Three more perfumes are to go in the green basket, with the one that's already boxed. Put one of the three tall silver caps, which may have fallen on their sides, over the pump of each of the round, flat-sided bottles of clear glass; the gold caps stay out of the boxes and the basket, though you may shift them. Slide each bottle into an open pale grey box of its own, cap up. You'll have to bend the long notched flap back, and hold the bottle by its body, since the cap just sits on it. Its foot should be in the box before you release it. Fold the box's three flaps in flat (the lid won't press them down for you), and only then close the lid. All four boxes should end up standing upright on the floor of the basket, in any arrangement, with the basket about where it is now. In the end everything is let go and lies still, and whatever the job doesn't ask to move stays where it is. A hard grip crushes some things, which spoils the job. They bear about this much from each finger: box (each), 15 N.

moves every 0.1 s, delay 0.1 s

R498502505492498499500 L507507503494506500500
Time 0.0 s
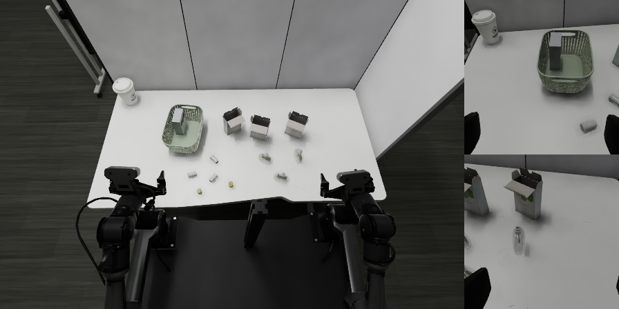C561 R585683333498547588599487509100 L432670328497550587600508499100

R496503511484495498500 L514514506488511500500
R495504516478493497500 L519520508483515500500
R494502518477493497500 L520522509481515501500
R494502520478492497500 L521522509480514502500
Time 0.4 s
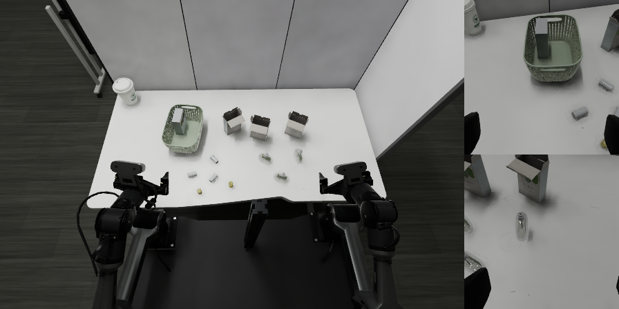C561 R584685336496562578598487516100 L436674330506560580599508487100

R493503522478491497500 L520521508479513503500
R493504525478490497500 L521520508479513504500
R492505528477490497500 L521518508480513504500
R492506533478488496500 L521518508480512505495
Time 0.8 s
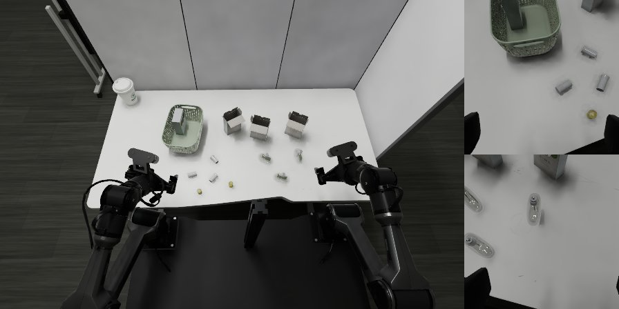C561 R581686343490580559595490529100 L442682332514578561596506471100

R491508535479486496500 L520518508480511506495
R489509538482485497487 L517517509481508507491
R488509539484484498487 L517517509482508507494
R489507532487487499493 L514513507486506506500
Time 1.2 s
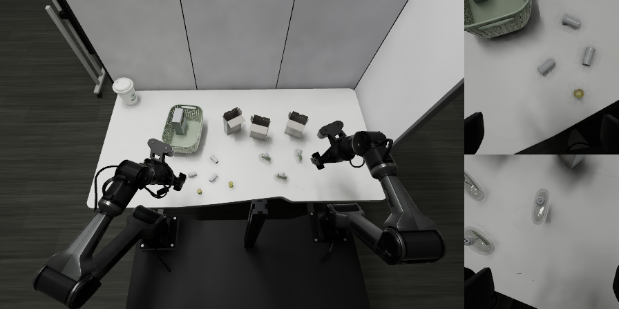C561 R578688355487592538590494544091 L449688335515591540591503458093

R489507533490486500478 L514512507488505505492
R488508535491486500478 L514513507488505506492
R487508539493484501489 L515515507487505506495
R491506527495489501500 L510510505491504504500
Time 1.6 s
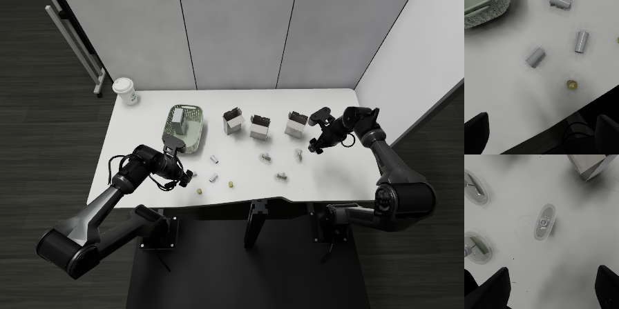C561 R575691367483595525582499558067 L453693337511596524588502452085

R491506527496489501478 L511511506492504505492
R490507531497487501478 L514513507490505506492
R487508538497485501488 L517516508489505506495
R490507528498488501500 L513513506491503505500
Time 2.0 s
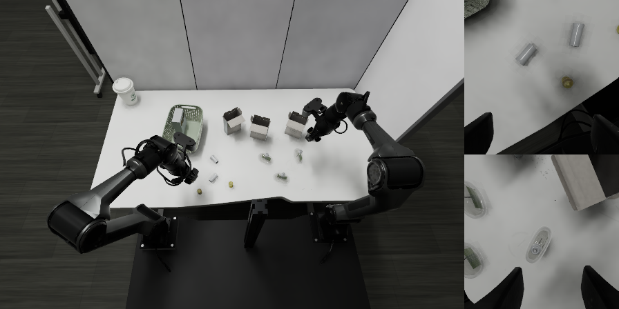C561 R572693378480596520573501568045 L457697339506599512585501447078

R489507529499488502477 L515515507491504505489
R489507532500487502477 L519517509490504506489
R487507539501485503488 L522521510489505507493
R490506529501489502500 L517517507492504506500
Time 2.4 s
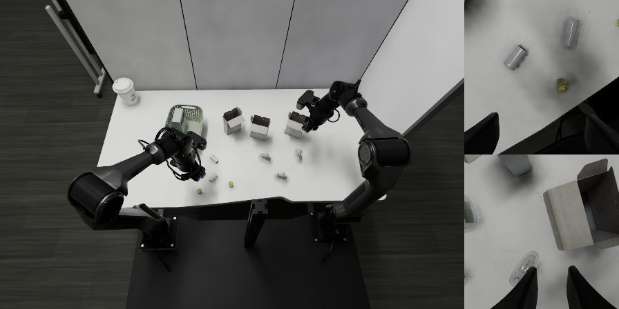C561 R569695389476595517563502577023 L462703341500600501582501443068

R489507529502488502478 L519519508492504505487
R488507532503487502478 L522522511492504506487
R487507536503486502491 L525525513491504506492
R490506528502489502500 L521520510493503505500
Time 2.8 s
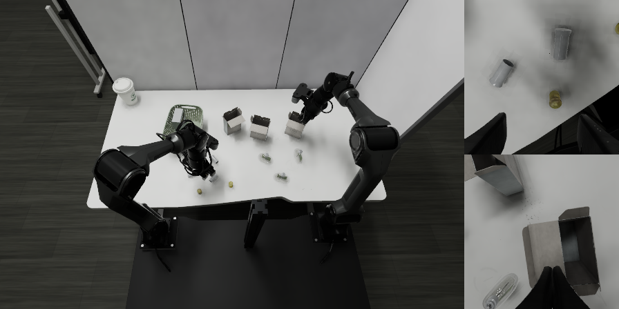C561 R565698401472594518553500585000 L468710345493599492579500439056

R494504515501493502500 L518518508495502504487
R496503504499496501500 L516515506496502503487
R498501500 L514514505497502503492
L512512504497502502500
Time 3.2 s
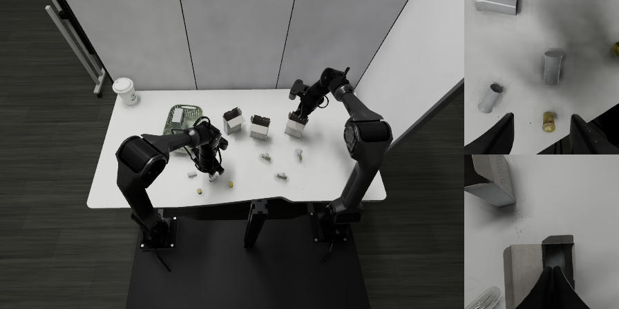C561 R563699406469593518546499589000 L474716348489598487577500436044

R499501499 L511510503498501502500
R499502499 L509508502
R499502499 L508507502498501501500
L507506502
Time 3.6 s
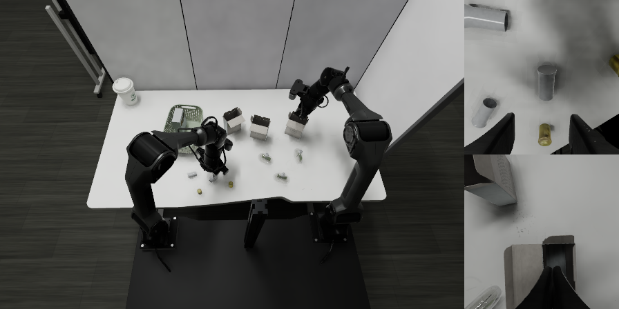C561 R563699406469594516546499589000 L477719350487598485576500435043

L507506502498501501500
L507506501
L506504500
L504502498
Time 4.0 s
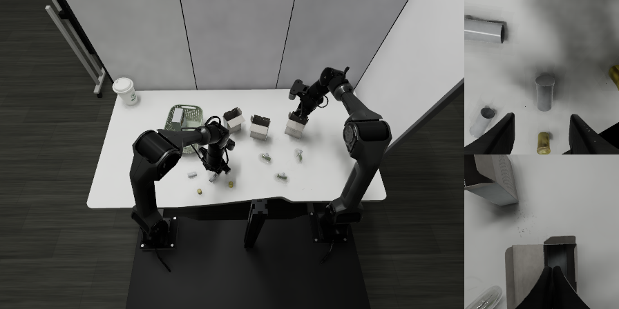C561 R563699406469594516545500589000 L479721351486598484576500435043

L502501498
L501501497
L501501497
L501501497
L501500498
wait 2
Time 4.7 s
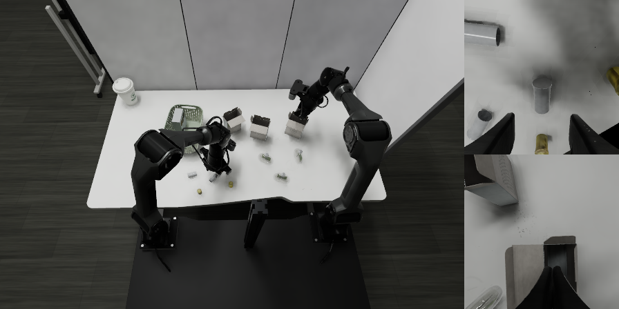C561 R563699406469594516545500589000 L480722351486598484576500435043

hold
hold
R500512501 L499515499499500501489
R500525502501500499500 L497530499499500501489
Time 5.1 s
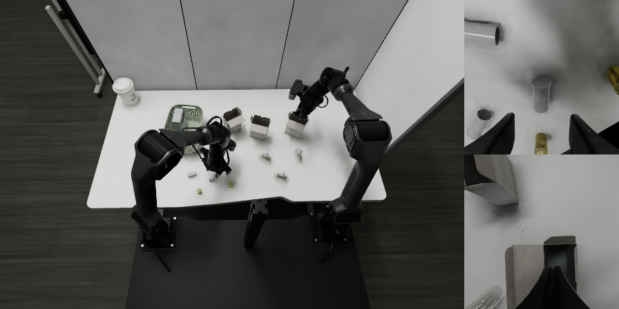C561 R563699406469594516545500589000 L479722351486597483576500435041

R500524501 L497528500500500500494
R501526502 L497527499
R501525503 L497525499
R501518503 L496519499
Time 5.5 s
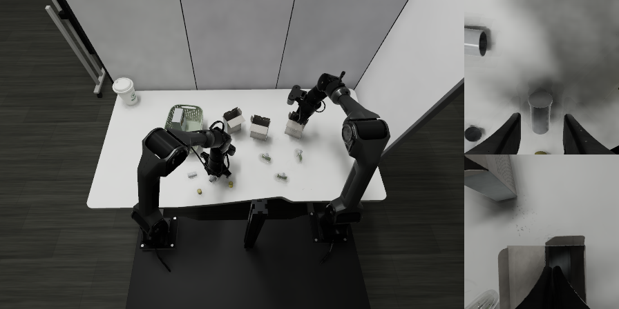C561 R563707406469594515545501589000 L479730350485597482576500435033

R501511502 L497512500
R501504502 L498505501
R501502502 L498502501
R502501502501501500514 L498502500
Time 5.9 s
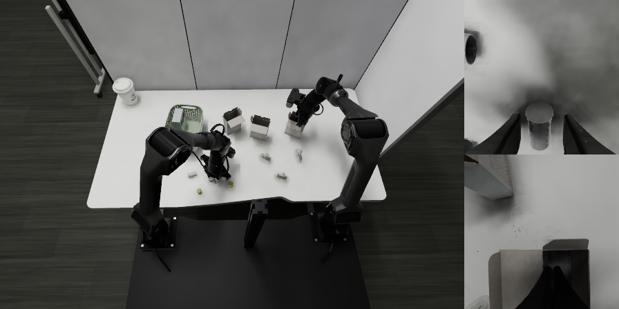C561 R563710406469594515544500590000 L479733350485597482576500435033

R503501503501501500508 L498502500
R503501503501501500514 L498502500500499500477
R502501503500501500508 L498501501500499500477
R503500504500501500506 L504487502504501496487
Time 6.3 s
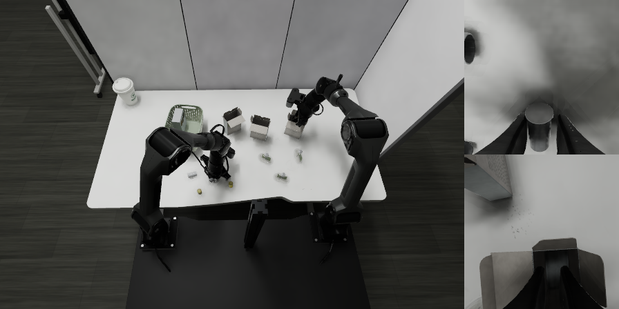C561 R563710406469594516545500590014 L479734349485597482576500435020

R503500505 L510474503507502492493
R503499504 L518466506512502487493
R503498503 L523465509516503483494
R502482501 L526467509518504481504
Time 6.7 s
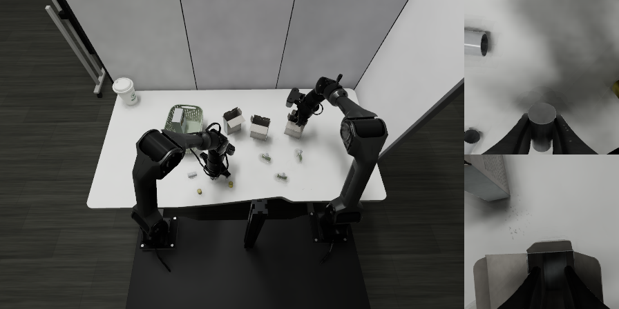C561 R563710407469594516545500589017 L481727350493599490575499434017

R501465501 L528468510518504480490
R500456499 L530469511518504480490
R500451497500500499500 L531470511518504480504
R487462494501498499500 L531474511518504481500
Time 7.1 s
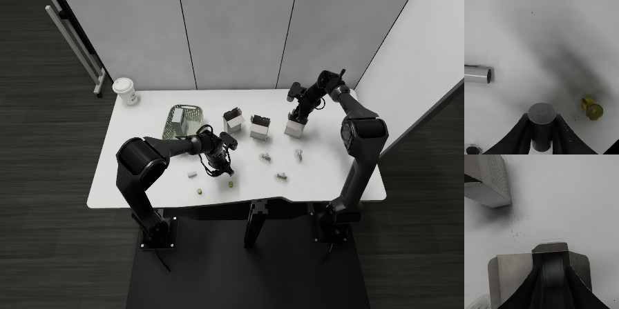C561 R563702408468593516545500589017 L489718354513599509572497431017

R473473492500496499500 L531477511517503482500
R470483491500496499500 L526481509513503485500
R467488491500496499500 L526484509512503486500
R465491492500496499500 L526486508512503486500
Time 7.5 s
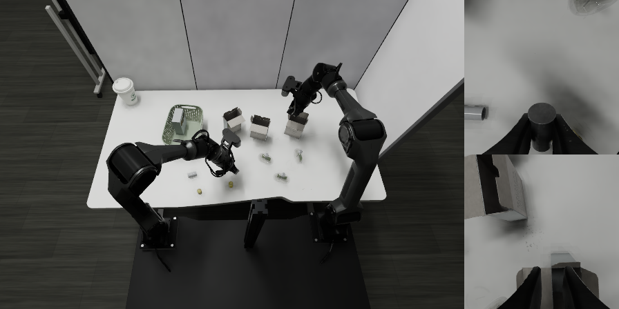C561 R554695407468593515541500591017 L497713357530592524570496428017

R462491492500496499500 L527487509513502486500
R459496492500496499500 L528487510514502486500
R459502492499496499500 L529488510514503485500
R461505492499496499500 L529491510513503486500
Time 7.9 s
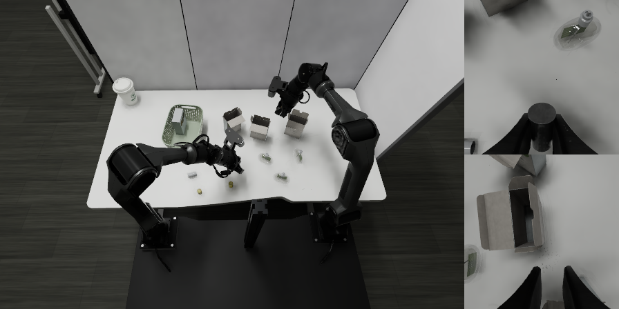C561 R541693404466593514536499593017 L504711360543584534567496426017

R461510493500496499483 L527494509514501488500
R475507496500498499483 L519496507509502490500
R475509498501498499495 L520496507508503489500
R472510500502498500500 L523495507508504487500
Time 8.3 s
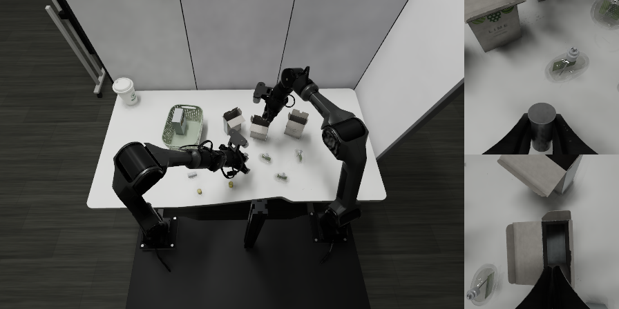C561 R529696400466594509531502595000 L511710362552573544566498425017

R480507502 L530495509512504484500
R488504502 L534494511516503481500
R496499504 L526493508513502486500
R500498505 L525492508512502487500
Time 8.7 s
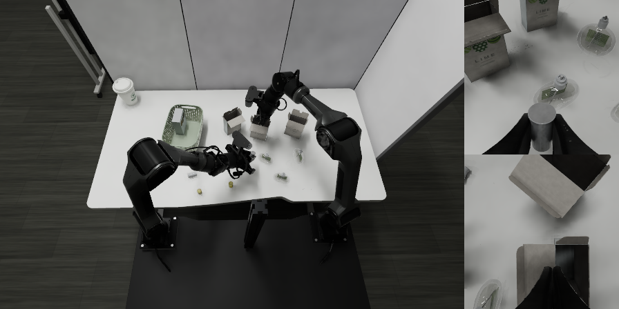C561 R523699399466594509528501596000 L519711365564559550563497422017

R501498504 L525492507512502487500
R502498504 L526493507512503487500
R501498504 L520491506509502490500
R501498503 L518489506508502491500
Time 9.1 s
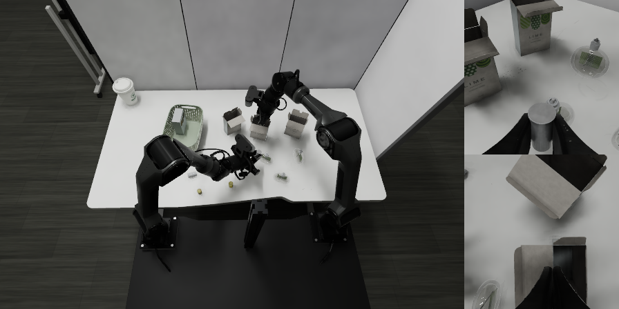C561 R523699400466594510529500596000 L525711367571546554561498421017

L518489505508502491500
L518490504508502492500
L517491503507502492500
L516491503507502493500
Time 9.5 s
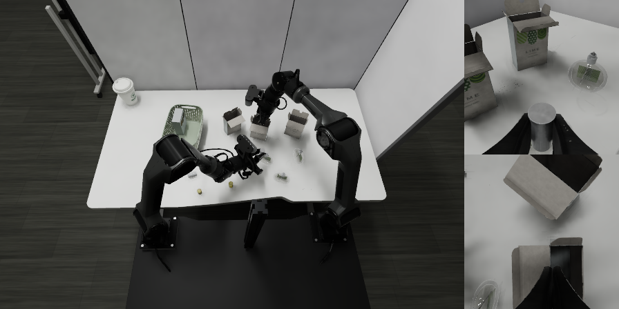C561 R523699400466594511529500596000 L529711369574538556560500420017

L515490504506501492500
L515490504506502492500
L512490503505501494500
L510491501504501496500
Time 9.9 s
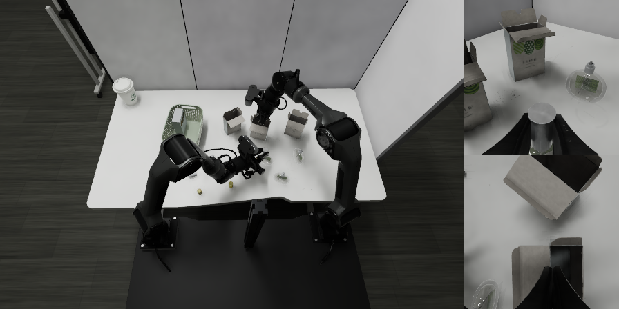C561 R523699400466594511529500596000 L532711370576531557560500420017

L507491500503501497500
L507492500502501497500
L507492500502501497500
L506492500502501497500
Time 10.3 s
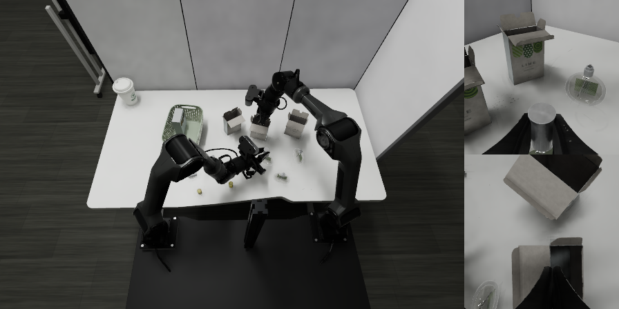C561 R523699400466594511529500596000 L532710370577529557559501420017

L505493500
L503496500
L502498500
hold
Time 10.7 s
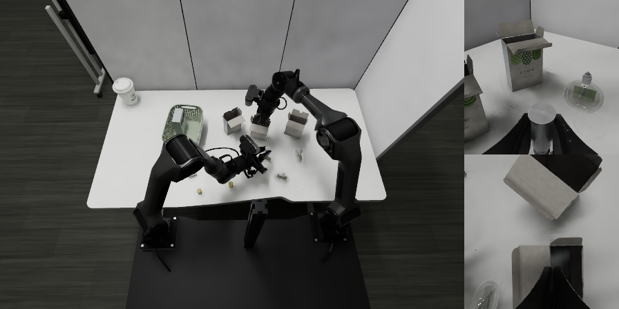C561 R523699400466594511529500596000 L534709371578527557559501419017

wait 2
L501501501500500501500
L501501501499500503500
L501504501
L500508501
L499505500
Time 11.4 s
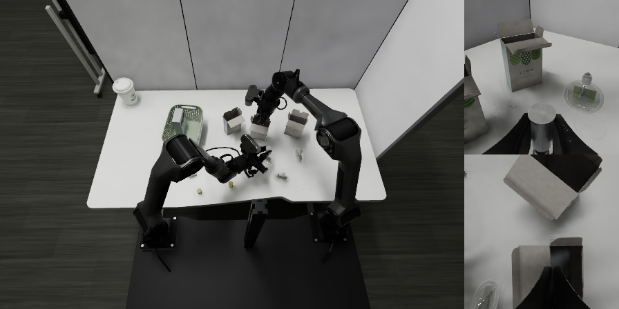C561 R523699400466594511529500596000 L534709371578528557559501419017

L499504500
L499503500
L499503500
L499503500
L499503500
L499502500
L499502500
R502513504 L499506500
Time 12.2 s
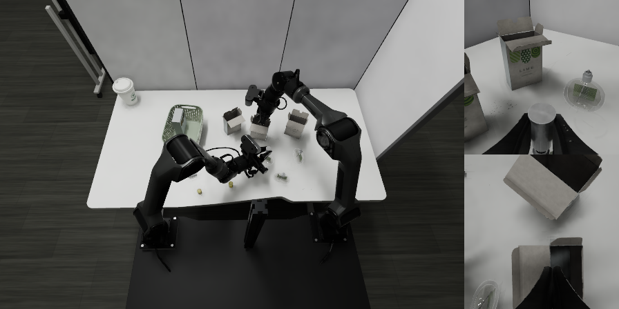C561 R523699400466594511529500596000 L534710371577528557559501419017

R504526508501501499500 L499509501
R504534507 L499511501
R502537502 L499510502
R501525499 L499508503
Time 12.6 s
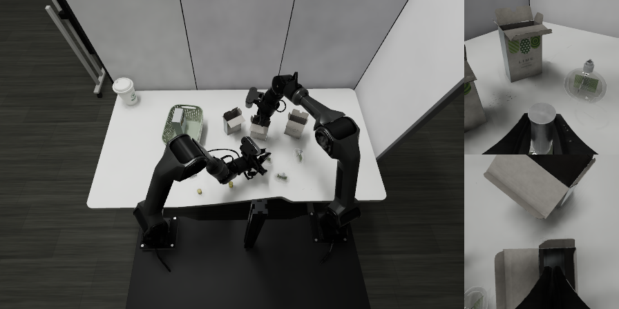C561 R524705403467594513531498595000 L534713370577531556559501419017

R500513499 L499508503
R500505498 L500504502
R500503498 L499503502
R500502498499499501514 L499503501
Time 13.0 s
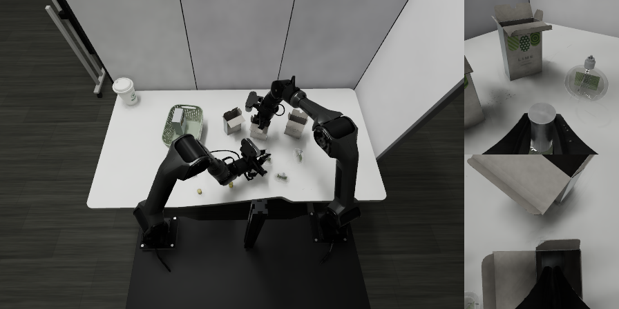C561 R524709403468594513531498595000 L534715371577529557559501419017

R500502499499499501508 L498502501
R501502500499499500514 L498502501500499500520
R501502501499500500508 L498503501500499500520
R500501501499500500506 L498502501500499500513
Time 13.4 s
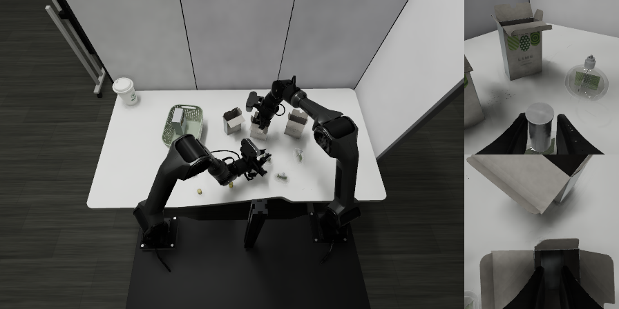C561 R524710403467594512530498595014 L534716371577529557559501419028

R500499502 L499499501
R500498501 L492485498498499499507
L484473494495498499507
L484473494495498499500
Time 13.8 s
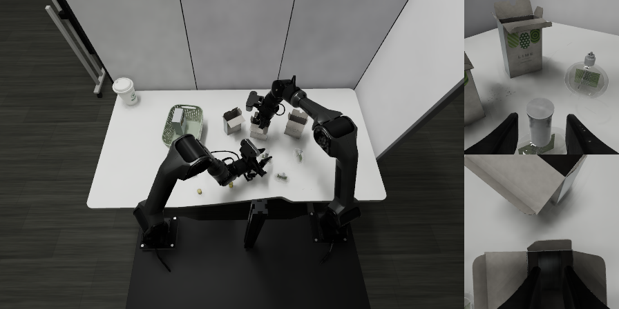C561 R524710404467594513531498595017 L533715370577530557559501419039

R499484497 L483481497490496499500
R499469496 L482490499485495500500
R499467496 L483495499484495500500
R500464494 L481495499481493499500
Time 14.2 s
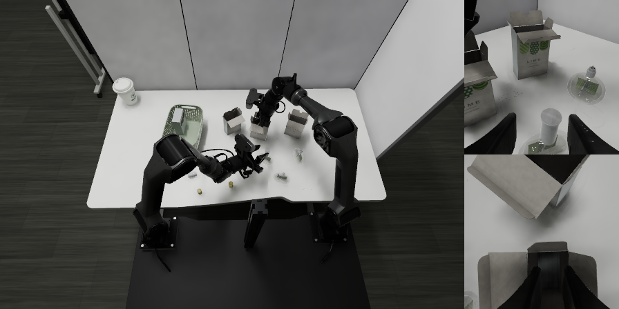C561 R524706404466593512530498595017 L528708370575534557563492422040

R502462492 L478494499479491499500
R507474479501502501500 L477494500479490499500
R511487467501504502500 L478496500481491500500
R512499460501505503500 L480498499484492500500
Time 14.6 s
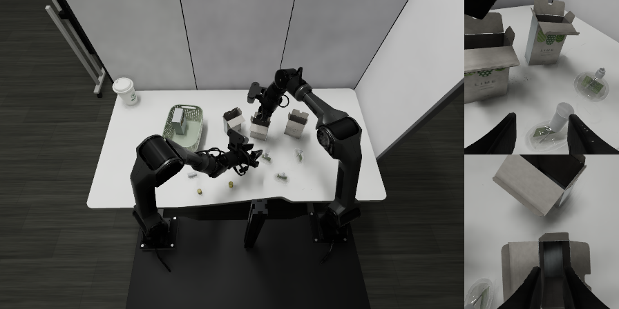C561 R526697401466593512531499595017 L522706370570544556569476432040

R510505460502505504500 L481499498485492500500
R509505460503506505500 L481499498485491500500
R508505460503506505500 L481498499485491501500
R505502471503505504500 L485499499489493501500
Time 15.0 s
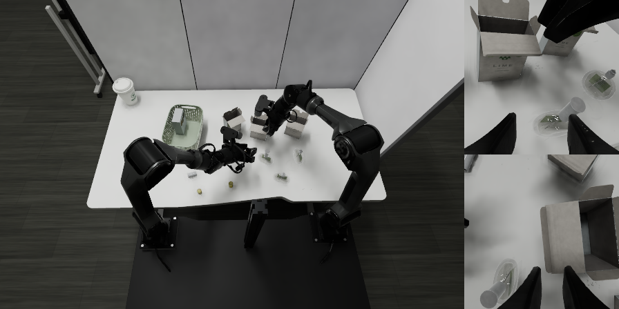C561 R531700387465593514537500593017 L516705370565553555575466444040

R505504471503505504513 L485499499489492501500
R506506468503505505513 L485497500489491500500
R507508465503505505507 L483496501488490500500
R507515467502505505523 L480497502485487501500
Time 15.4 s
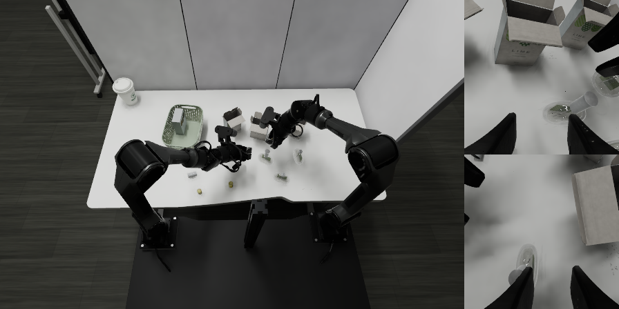C561 R535703376463591518542499591029 L511706370559560553580460456040

R506521470503506505523 L477497502484485501500
R503515481503504503512 L483498502488489501500
R500506491503502502500 L482499502488488501500
R498498499 L480500502487486502500
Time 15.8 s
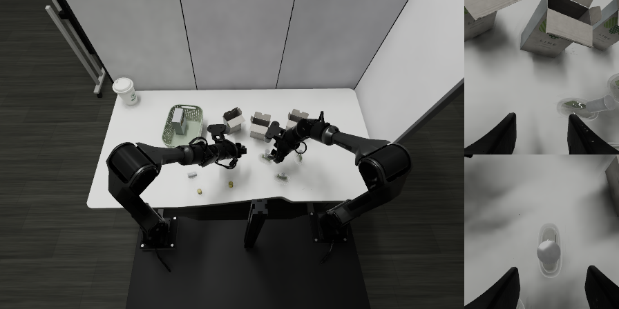C561 R537709367461590520547500588052 L505706370551569551586456474040

R497496500 L477501502485483503500
R498496499 L475504502483482504500
R498497498 L476506501483481504500
R499498498 L477508500483481505500
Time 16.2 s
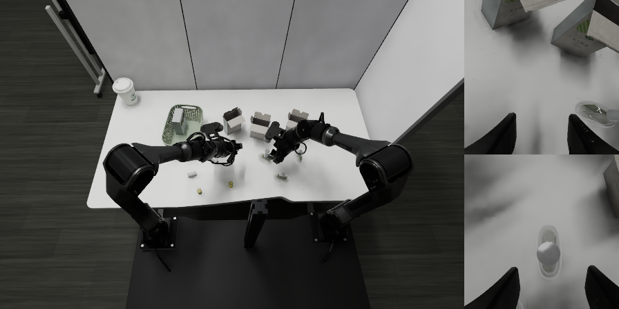C561 R537709367461589522547499588052 L498707371540579547590457497040

L478510500484481506500
L478512501484481508500
L479515500484481509500
L479517499485480510500
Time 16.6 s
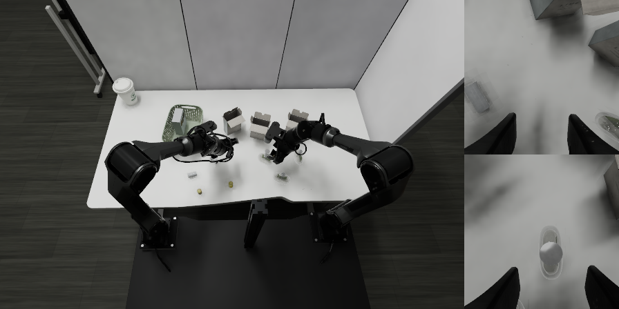C561 R537708367460589522547499588052 L492710371526588540590463522040

L480517499485480511500
L480517499486480512500
L485511499490486509500
L486510498492487508500
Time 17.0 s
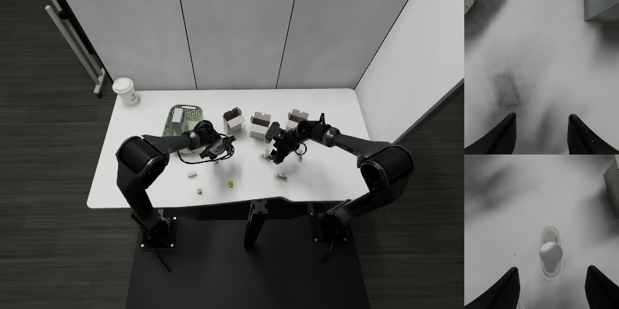C561 R537708367460589523547499588052 L486715371509595530587478545040

L487509499493488508500
L487509499493487509500
L489506498494491507500
L490505498495492506500
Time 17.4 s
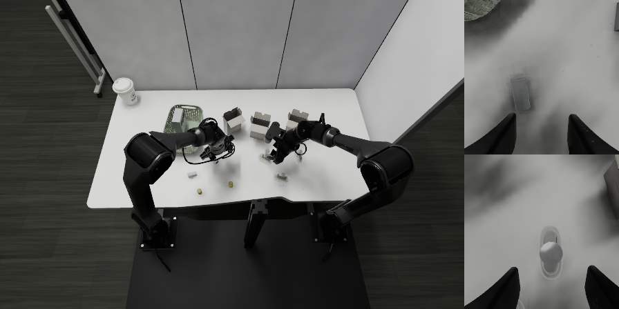C561 R537708367460589523547499588052 L484718372499597524582487556040

L490505498496492506500
L489506499495490507500
L489507499495490508500
L490505499495492507500
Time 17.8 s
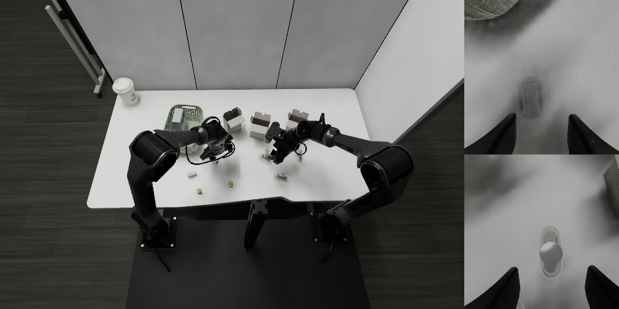C561 R537708367460589523547499588052 L482720371493598519577493563040

L492503498497494505500
L494501498498497504500
L495500498499498503500
L496499498499499503500
